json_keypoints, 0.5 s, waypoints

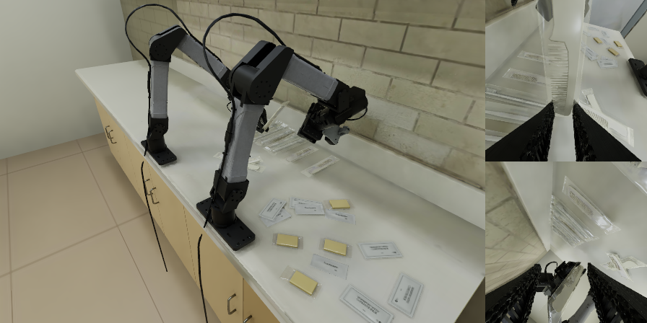R 393 -143 151, 28 77 -57, -73 -21 -65, 70. L 321 -14 108, 6 -84 -53, -98 -15 13, 27. Camera -274 -681 562, 50 66 -56, 80 -60 0
{"right": {"points": [359.0, -236.4, 219.1, 425.5, -133.9, 180.4, 360.1, -153.1, 121.6]}, "left": {"points": [314.4, 87.1, 172.4, 298.3, -17.7, 111.6, 344.3, -10.7, 105.3]}}

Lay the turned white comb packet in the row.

{"right": {"points": [332.8, -205.6, 234.7, 402.7, -98.9, 215.6, 320.1, -94.8, 169.9]}, "left": {"points": [382.1, 78.1, 177.5, 369.2, -38.5, 145.3, 405.0, -40.9, 165.6]}}
